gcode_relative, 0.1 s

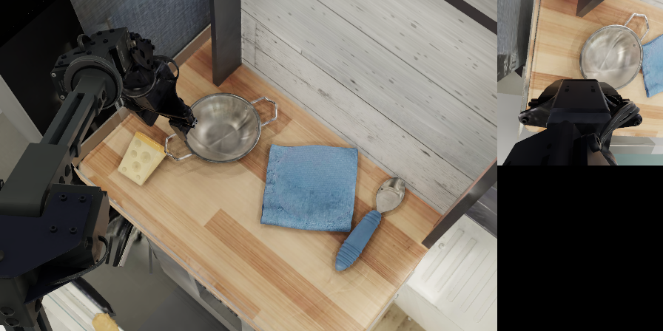R 287 174 56, 12 -18 -98, 23 -95 20, 43. Camera 96 -122 764, 28 25 -93, 66 -75 0

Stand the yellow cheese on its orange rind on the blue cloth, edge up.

G91 G1 X-6.9 Y0.1 Z-1.7 A1.0 B-0.6 C-1.0 S54.3
